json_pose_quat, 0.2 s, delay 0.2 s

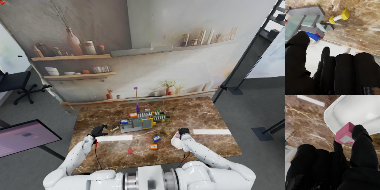R 370 -341 120, 11 22 -97, -88 48 1, 37, tips 3 -115 211, 12 -169 195, -24 -127 100, -12 -129 91, 9 -120 82. L 460 349 144, 16 -80 -58, 98 19 0, 41, tips -32 117 205, -18 164 198, -28 125 101, -16 122 93, 2 118 86. Camera -85 28 1237, 66 -3 -75, -7 -100 -2
{"right": {"position": [0.370, -0.341, 0.120], "rotation": [0.104, -0.504, 0.855, 0.067], "gripper": 0.037, "thumb": [0.003, -0.115, 0.211], "index": [0.012, -0.169, 0.195], "middle": [-0.024, -0.127, 0.100], "ring": [-0.012, -0.129, 0.091], "little": [0.009, -0.120, 0.082]}, "left": {"position": [0.460, 0.349, 0.144], "rotation": [0.356, 0.565, 0.685, -0.293], "gripper": 0.041, "thumb": [-0.032, 0.117, 0.205], "index": [-0.018, 0.164, 0.198], "middle": [-0.028, 0.125, 0.101], "ring": [-0.016, 0.122, 0.093], "little": [0.002, 0.118, 0.086]}}

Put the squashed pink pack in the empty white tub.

{"right": {"position": [0.354, -0.348, 0.106], "rotation": [0.101, -0.489, 0.864, 0.057], "gripper": 0.000, "thumb": [0.003, -0.116, 0.211]}, "left": {"rotation": [0.356, 0.565, 0.684, -0.293], "gripper": 0.044, "thumb": [-0.032, 0.118, 0.205]}}
